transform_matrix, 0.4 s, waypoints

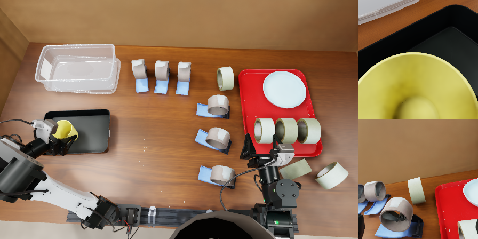R 244 -234 211, 100 9 -2, 8 -97 -22, 93. L 287 474 64, 74 -42 -52, -49 -87 0, 92. Camera 0 13 908, 39 2 -92, 5 -100 0
right matrix: 0.039 0.083 0.996 0.244 -0.220 -0.971 0.090 -0.234 0.975 -0.223 -0.020 0.211; gripper: 0.093
left matrix: 0.457 -0.491 0.741 0.287 -0.254 -0.871 -0.421 0.474 0.853 0.004 -0.522 0.064; gripper: 0.092

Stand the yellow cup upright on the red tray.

right matrix: 0.039 0.083 0.996 0.244 -0.221 -0.971 0.090 -0.234 0.975 -0.223 -0.019 0.211
left matrix: 0.413 -0.488 0.769 0.289 -0.232 -0.873 -0.430 0.473 0.881 0.000 -0.473 0.069; gripper: 0.093
